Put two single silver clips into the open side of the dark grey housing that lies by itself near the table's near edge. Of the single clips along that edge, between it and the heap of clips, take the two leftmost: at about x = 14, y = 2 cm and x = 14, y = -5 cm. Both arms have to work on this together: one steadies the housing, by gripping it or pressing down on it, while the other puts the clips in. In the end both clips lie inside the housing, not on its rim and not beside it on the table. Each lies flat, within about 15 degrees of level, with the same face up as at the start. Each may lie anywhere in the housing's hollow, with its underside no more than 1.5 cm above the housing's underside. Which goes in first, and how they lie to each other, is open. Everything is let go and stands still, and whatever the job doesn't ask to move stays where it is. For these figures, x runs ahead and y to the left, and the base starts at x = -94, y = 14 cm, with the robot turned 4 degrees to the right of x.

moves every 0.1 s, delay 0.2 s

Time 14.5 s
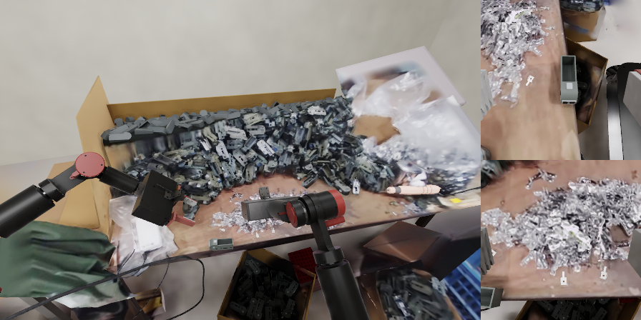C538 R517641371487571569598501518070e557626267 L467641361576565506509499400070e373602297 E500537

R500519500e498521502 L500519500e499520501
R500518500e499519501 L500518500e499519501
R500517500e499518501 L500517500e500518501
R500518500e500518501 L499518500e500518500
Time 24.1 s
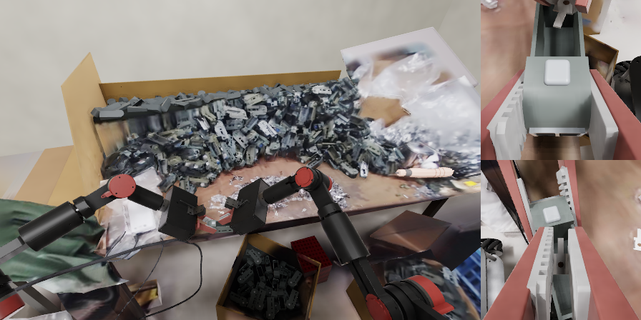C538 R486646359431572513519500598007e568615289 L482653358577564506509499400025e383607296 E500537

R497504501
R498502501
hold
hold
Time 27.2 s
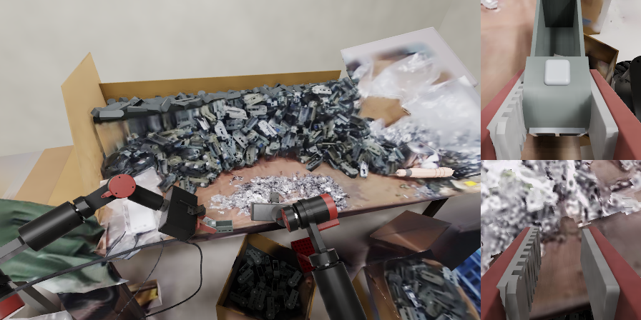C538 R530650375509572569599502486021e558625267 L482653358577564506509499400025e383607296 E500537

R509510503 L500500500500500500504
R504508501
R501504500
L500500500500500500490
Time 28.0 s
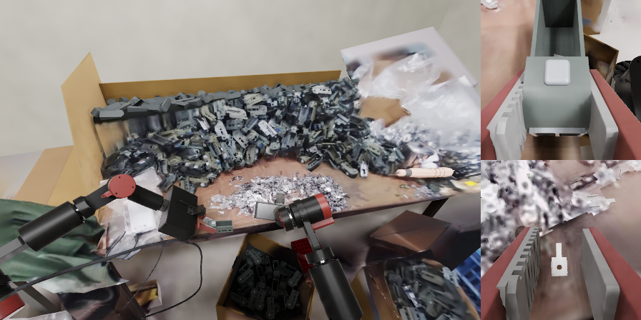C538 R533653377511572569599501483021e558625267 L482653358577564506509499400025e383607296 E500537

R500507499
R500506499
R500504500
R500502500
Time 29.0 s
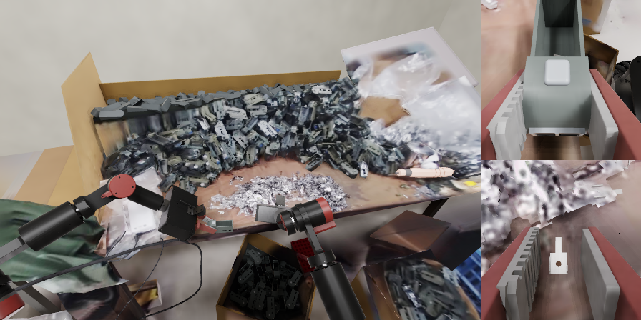C538 R533655377509572569599501486021e559626266 L482653358577564506509499400025e383607296 E500537

R500501500500500500488
R500500500500500500493
R500500500500500500493
R500501500500500500493
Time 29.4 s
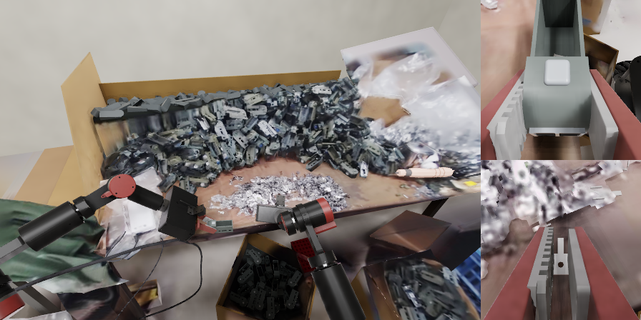C538 R533655377509571569599501486007e559626266 L482653358577564506509499400025e383607296 E500537

hold
L500501500500500500490
L500501500500500500504
hold
R499495500500499500493
R499489499500497500493
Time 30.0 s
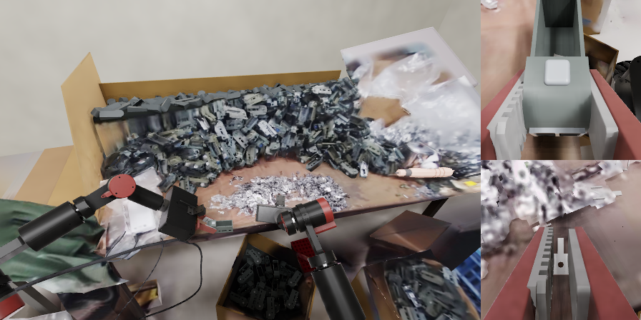C538 R533655377509571569599501486007e559626266 L482653358577564506509499400025e383607296 E500537

R495481497500487500493
R491475495500478500493
R483474488500470500493
R475474483501465500493
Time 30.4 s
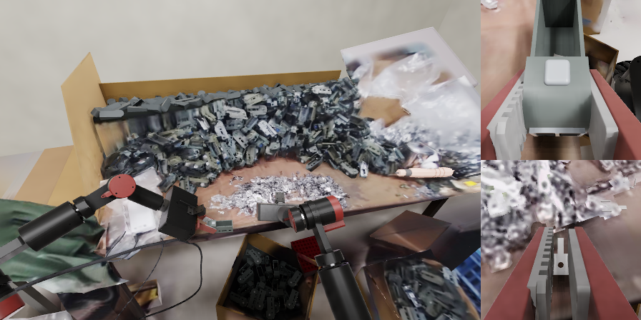C538 R531648375496572569600500505007e562627267 L482653358577564506509499400025e383607296 E500537

R469480481501464501493
R466485481500464501493
R464491481500463500493
R462495482500463500493
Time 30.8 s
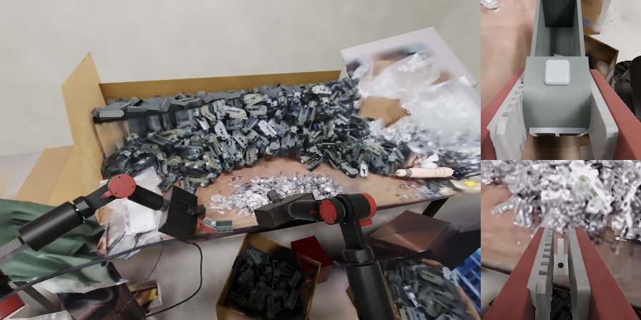C538 R517641366461572557583500556007e570628271 L482653358577564506509499400025e383607296 E500537

R461502486500464500493
R461506489500464501493
R468508494500470501493
R475508498500476500493
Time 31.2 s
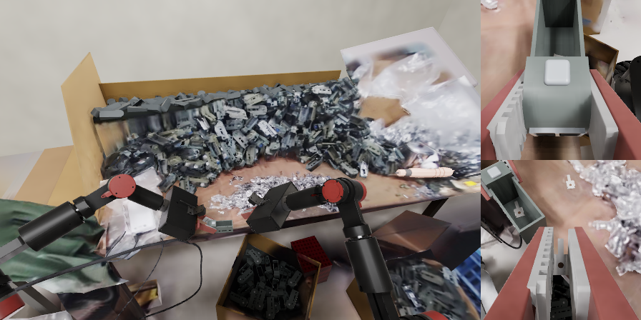C538 R501642359436572528540500592007e573623281 L482653358577564506509499400025e383607296 E500537

R484507501500487500493
R490503502500497500493
R496502501 L499500500500500500490
L500500500500500500504
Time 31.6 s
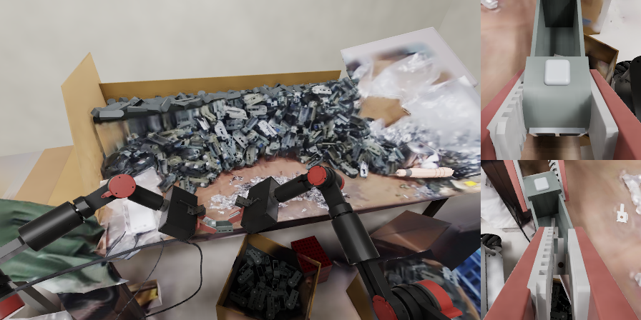C538 R494645359432572514520501598007e572616289 L482653358577564506509499400025e383607296 E500537

hold
L500500500500500500490
R497503501
R494507502 L500500500500500500504
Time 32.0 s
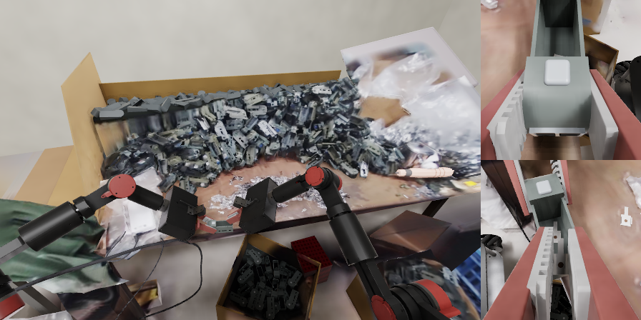C538 R493645359432572514520500598007e571616289 L482653358577564506509499400025e383607296 E500537

R494507502
R496505502
R497503501
R498502501
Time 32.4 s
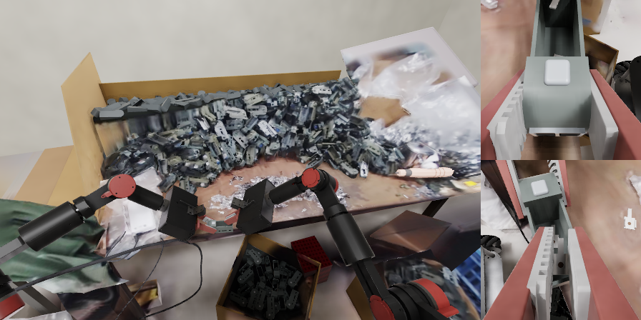C538 R491647360432572514520501598007e571616289 L482653358577564506509499400025e383607296 E500537

hold
hold
hold
hold
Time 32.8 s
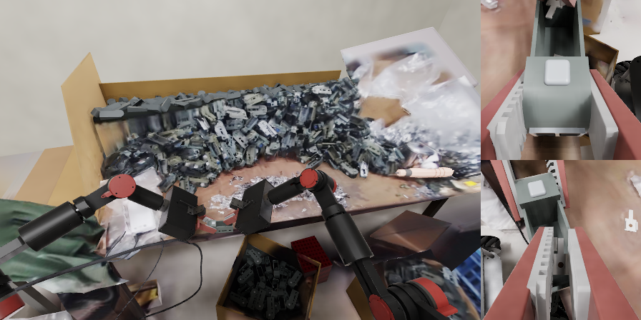C538 R491647360432572514520500598007e570616289 L482653358577564506509499400025e383607296 E500537

R500500500500500500514
R500501500500500500508
hold
hold
hold
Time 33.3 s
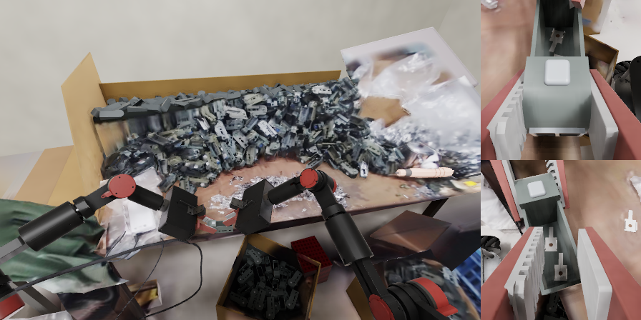C538 R491647360432572514520500598015e570616289 L482653358577564506509499400025e383607296 E500537

hold
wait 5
R501495500500500500515 L500501500500500500526
R501490500500500500515 L500501500500500500526
R506484499500500500507 L497496500500500500518
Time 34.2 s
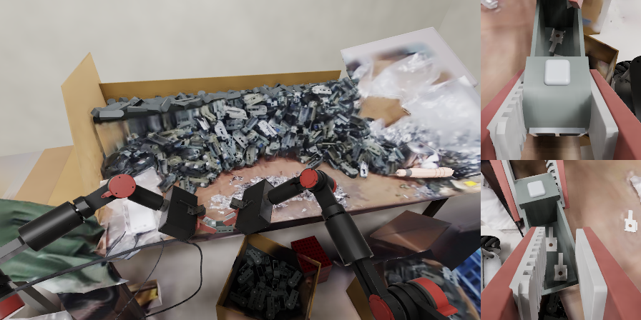C538 R491647360432572514520500598022e570615289 L482653358577564506509499400032e383607296 E500537

R510481498 L494492500500500500506
R514482497 L489487499
R517484497 L485482498
R519486497 L481476499
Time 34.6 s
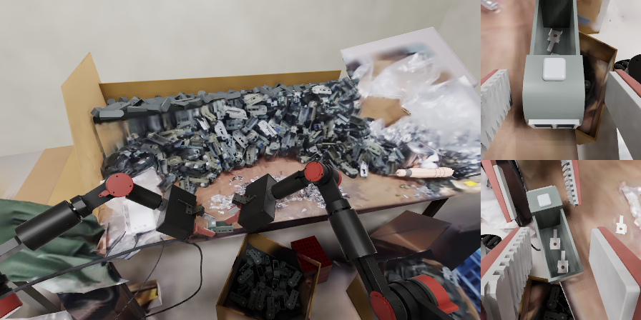C538 R494640359432572514519500598030e572615290 L480650357576564506508499400050e380606296 E500537

R520487496 L478472499
R515492497 L483479500
R509496499 L489487500
R504499499 L495494500
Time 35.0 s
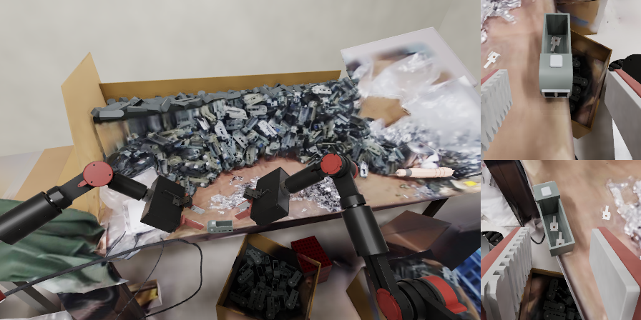C538 R502634358432572514519499598030e575615291 L472640358576564506509499400050e375603296 E500537

hold
hold
hold
hold
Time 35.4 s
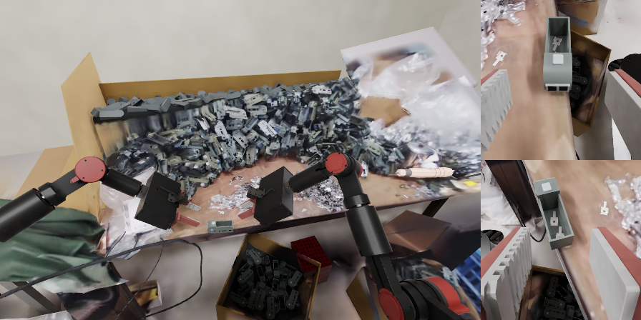C538 R502634358432572514519499598030e576615291 L471639357576564506508499400050e373601296 E500537

hold
hold
hold
hold
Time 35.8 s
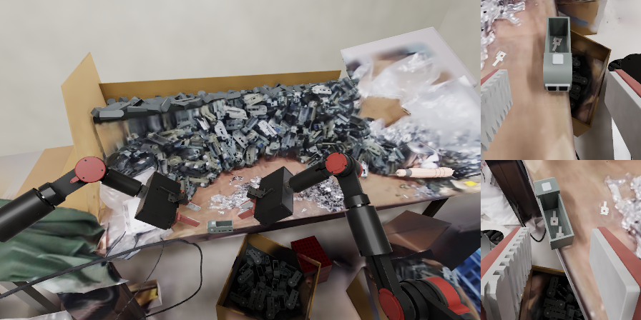C538 R502634358432572514519499598030e576615291 L471639357576564506508499400050e373601296 E500537

hold
hold
hold
hold
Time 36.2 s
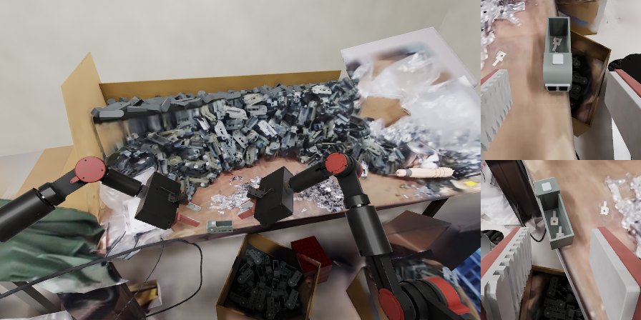C538 R503634358432572514520499598030e576615291 L471639357576564506508499400050e373601296 E500537

hold
hold
hold
hold
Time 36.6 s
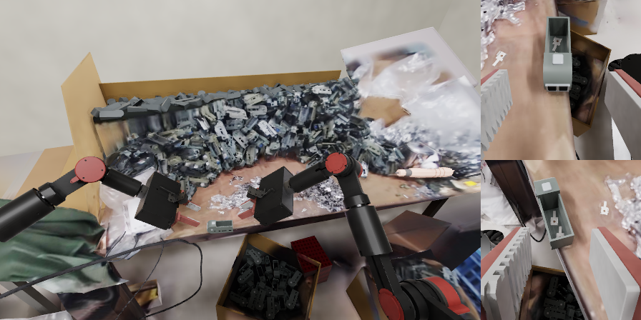C538 R503634358432572514520499598030e576615291 L471639357576564506508499400050e373601296 E500537

done
